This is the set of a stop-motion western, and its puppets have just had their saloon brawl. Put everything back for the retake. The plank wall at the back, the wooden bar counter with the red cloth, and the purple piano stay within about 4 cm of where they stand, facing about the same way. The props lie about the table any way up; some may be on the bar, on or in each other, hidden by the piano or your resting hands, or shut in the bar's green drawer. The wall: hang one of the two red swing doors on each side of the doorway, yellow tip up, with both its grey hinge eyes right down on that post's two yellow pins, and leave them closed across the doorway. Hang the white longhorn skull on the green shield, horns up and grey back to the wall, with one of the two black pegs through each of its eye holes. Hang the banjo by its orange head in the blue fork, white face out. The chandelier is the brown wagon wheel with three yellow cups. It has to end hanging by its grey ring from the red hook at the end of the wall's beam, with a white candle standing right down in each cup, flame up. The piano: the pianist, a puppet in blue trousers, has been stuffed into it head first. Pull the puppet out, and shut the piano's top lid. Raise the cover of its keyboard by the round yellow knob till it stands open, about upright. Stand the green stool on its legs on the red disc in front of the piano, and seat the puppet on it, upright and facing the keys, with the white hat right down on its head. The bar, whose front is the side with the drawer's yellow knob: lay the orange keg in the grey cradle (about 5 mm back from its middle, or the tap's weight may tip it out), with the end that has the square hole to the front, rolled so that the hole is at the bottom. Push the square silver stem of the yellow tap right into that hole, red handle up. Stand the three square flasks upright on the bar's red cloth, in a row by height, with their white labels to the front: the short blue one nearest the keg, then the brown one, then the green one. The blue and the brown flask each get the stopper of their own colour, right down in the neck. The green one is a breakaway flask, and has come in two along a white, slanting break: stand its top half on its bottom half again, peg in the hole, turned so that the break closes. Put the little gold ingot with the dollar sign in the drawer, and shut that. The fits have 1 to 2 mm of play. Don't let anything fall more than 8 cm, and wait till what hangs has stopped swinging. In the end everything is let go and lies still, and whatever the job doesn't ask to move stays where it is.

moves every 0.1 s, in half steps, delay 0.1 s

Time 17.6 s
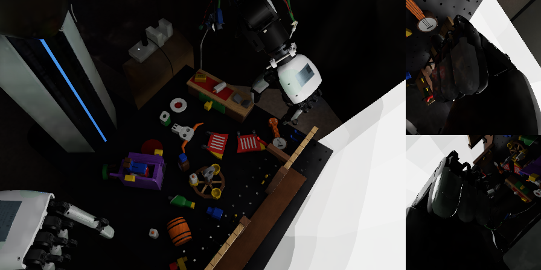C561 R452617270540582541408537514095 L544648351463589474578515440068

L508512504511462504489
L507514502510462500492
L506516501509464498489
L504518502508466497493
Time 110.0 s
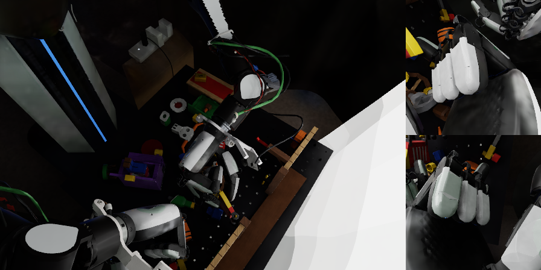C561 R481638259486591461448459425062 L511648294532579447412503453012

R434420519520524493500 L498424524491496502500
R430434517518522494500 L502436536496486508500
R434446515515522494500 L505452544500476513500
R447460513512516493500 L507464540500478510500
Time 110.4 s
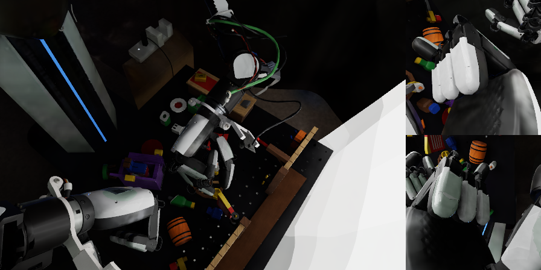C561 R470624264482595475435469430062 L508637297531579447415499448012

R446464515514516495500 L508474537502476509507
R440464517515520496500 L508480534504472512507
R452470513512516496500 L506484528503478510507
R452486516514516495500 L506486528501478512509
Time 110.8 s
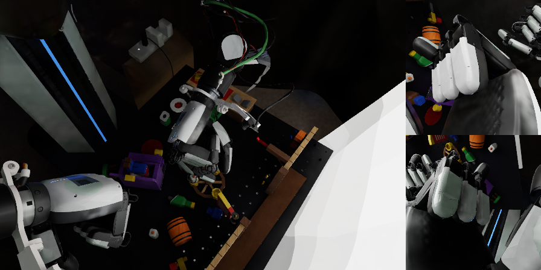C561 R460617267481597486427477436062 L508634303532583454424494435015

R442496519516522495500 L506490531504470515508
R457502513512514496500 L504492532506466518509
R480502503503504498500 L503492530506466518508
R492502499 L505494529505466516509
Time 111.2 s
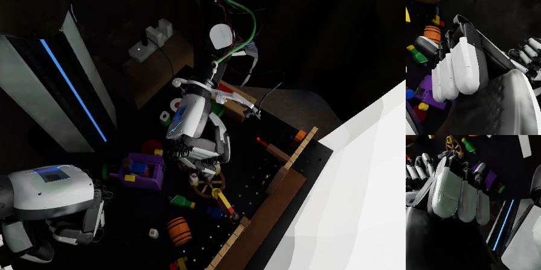C561 R452616270481598496420483442062 L508633308531588464439488421020

L506496528505466516508
L505498526505466516509
L505498526505466516508
L504500525503466518509
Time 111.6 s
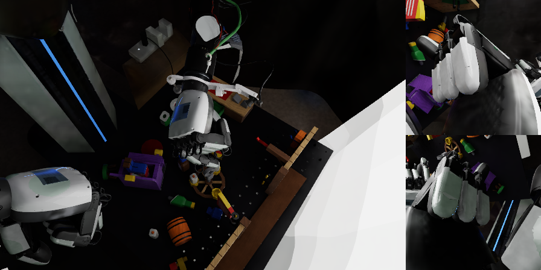C561 R451616269481598496420482442062 L509633313526593475464486408025

L502500523503468518507
L501502522503466518508
L501502522502466516507
L502502519501468514509
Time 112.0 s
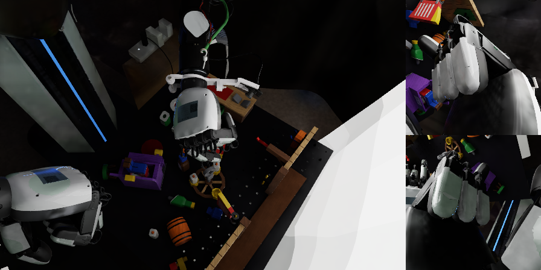C561 R452616270482598496420483442062 L509634317518597482485485402029

L500504520502468516508
L503504520502466516508
L500504520502466516507
L498506517501466514508
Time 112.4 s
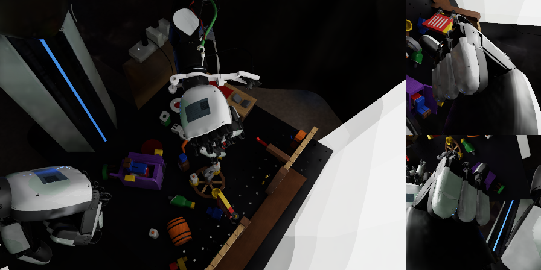C561 R452616270482598496420483442062 L510636321511599488510487401034

L496508515501466514507
L496508515502466513509
L496508515501466514508
L495510514500466513509
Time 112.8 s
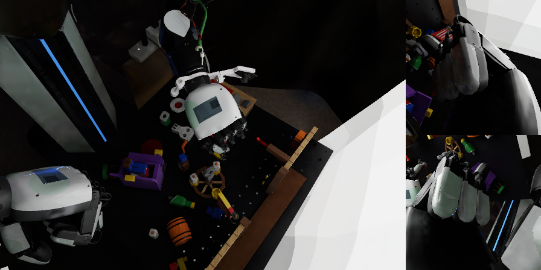C561 R452616270482598496420483442062 L511638325503600491535490407038

L496510515501466512507
L498514517503464510508
L498516517503464510508
L496518515502464509509
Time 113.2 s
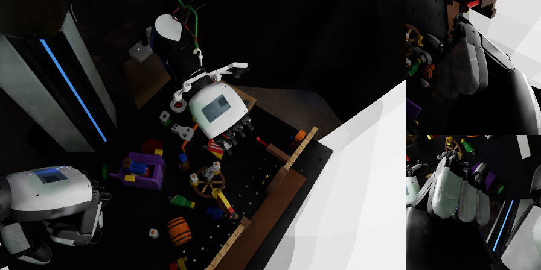C561 R452616270482598496420483442062 L511641329497600492558495418043

L496518515502464509508
L496520515503464508508
L498524517505464506507
L498528517505464504506
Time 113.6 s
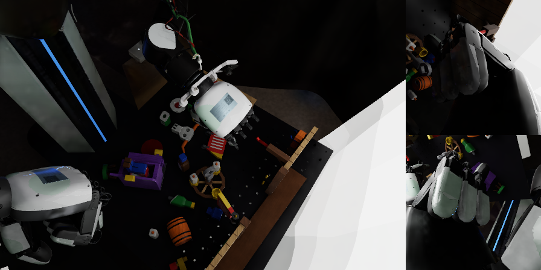C561 R452616270482598496420483442062 L511645333492599491579501438048

L496530515507464502505
L495536514508464501505
L494536512507466500500
L492528506506478501500
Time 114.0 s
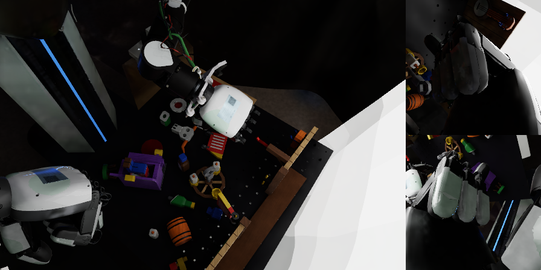C561 R452616270482598496420483442062 L512650336493600493590503457049

L494524502506488501500
L497522500504492499500
L497520502504492499500
L496518501504492499500
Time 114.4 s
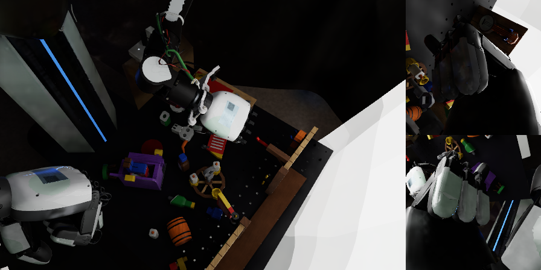C561 R452616270482598496420483442062 L511654337493600496594505466049

L497516500504494499500
L497518500504494499500
L498518501503494500500
L497514502
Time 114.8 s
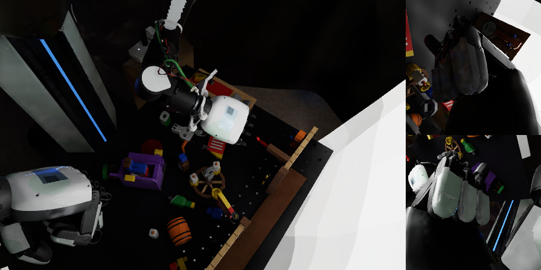C561 R452616270482598496420483442062 L511657337494600498595505470049

L498506501
hold
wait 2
L499512498502498499500
L499520498
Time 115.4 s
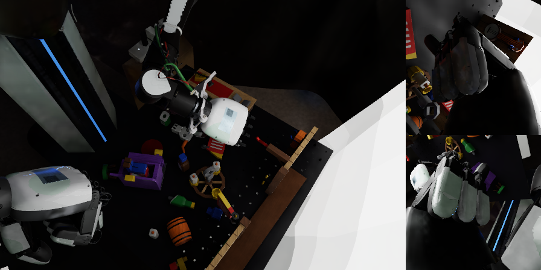C561 R452616270482598496420483442062 L511659337494600499596505471049

L496524498
L496522498502502499500
L498518497
L496514498
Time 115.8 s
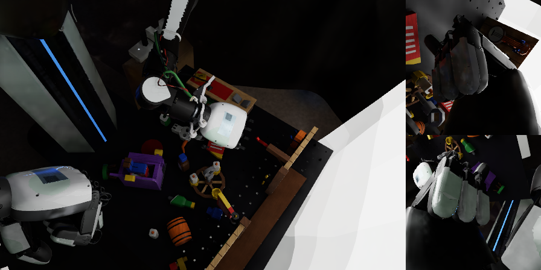C561 R452616270482598496420483442062 L511663337495600500596505472049

L499512498
L499514498
L500514500
L498510501
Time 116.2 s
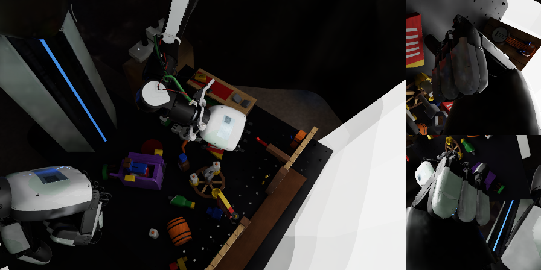C561 R452616270482598496420483442062 L510665337495600500596505472049

L500504500
hold
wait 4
L500502500500500500460
L500502500500500500460
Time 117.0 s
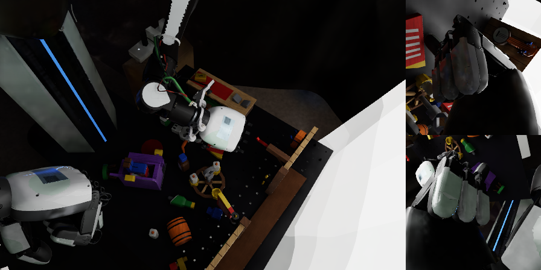C561 R452616270482598496420483442062 L511665337495600500596504472046

L498500501500500500462
L498500501500500500462
L498500501502500499462
hold
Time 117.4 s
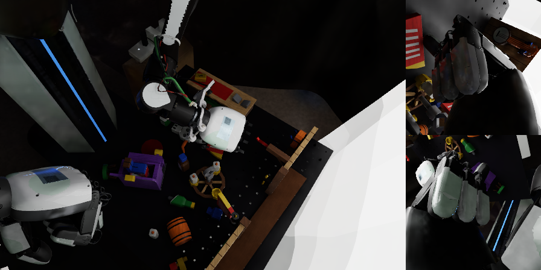C561 R452616270482598496420483442062 L511665336495600499596504472042

hold
hold
hold
L500478503
L499454506
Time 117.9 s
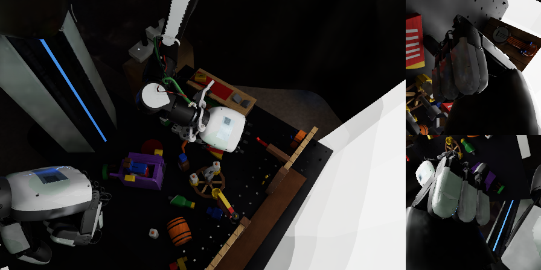C561 R452616270482598496420483442062 L510665337496600500596504472042

L500462503
L509474498
L507488500
L506492501
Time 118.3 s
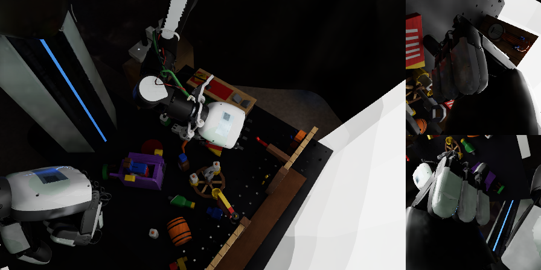C561 R452616270482598496420483442062 L510661337495600500596505471042

L503494500
L503494500
L503494500
L503494500
L503494500
L503494500
L503496500
L503496500
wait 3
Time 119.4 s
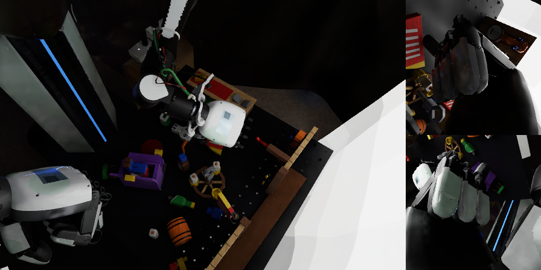C561 R452616270482598496420483442062 L510661337495600500596504472042

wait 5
R521494522510498497496 L494486495492500506490
R541490544519496496500 L487470492482502513490
R541490541515496496500 L491468492482502513490
R543502540513496498492 L495472496482502513490
R548512547518494497492 L492478499481500514490
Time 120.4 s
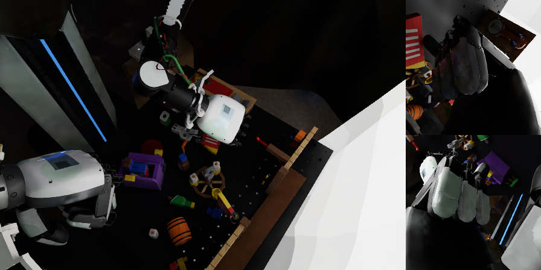C561 R458614277485599506421492439061 L507656336488599492595509470042

R543516543516494498495 L492482499482502513490
R543522543516494501489 L493484500480502513490
R546524548517494500490 L492486499478502514490
R543524543517496500493 L491490502482502513490
